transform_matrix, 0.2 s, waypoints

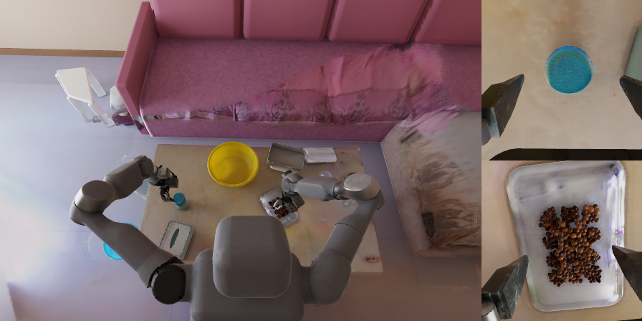R 445 -209 80, 0 0 -100, -52 85 0, 80. L 466 358 172, 0 -32 -95, -100 3 0, 87. Camera -83 28 1523, 49 0 -87, 2 -100 1
right matrix: -0.854 -0.520 0.005 0.445 -0.520 0.854 0.002 -0.209 -0.005 -0.001 -1.000 0.080; gripper: 0.080
left matrix: -0.026 -1.000 -0.005 0.466 -0.949 0.026 -0.316 0.358 0.316 -0.004 -0.949 0.172; gripper: 0.087

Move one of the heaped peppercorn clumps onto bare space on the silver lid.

right matrix: -0.855 -0.519 0.006 0.442 -0.519 0.855 0.001 -0.207 -0.006 -0.002 -1.000 0.073; gripper: 0.053
left matrix: -0.024 -1.000 -0.003 0.466 -0.949 0.024 -0.315 0.358 0.315 -0.004 -0.949 0.172; gripper: 0.088
